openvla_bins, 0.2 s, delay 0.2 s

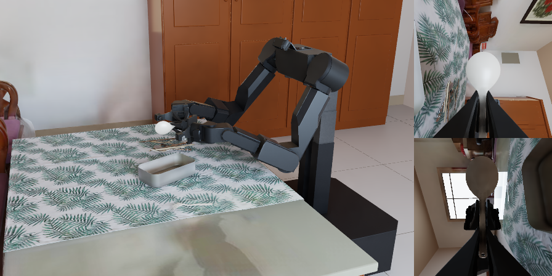R -97 -59 1865, 17 37 -91, 0 93 37, 11. L -132 -48 1837, -87 -17 47, -1 -93 -36, 14. Camera 782, 0 -94 -34

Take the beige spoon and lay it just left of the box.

128 128 128 127 128 128 0 128 128 128 128 128 128 0
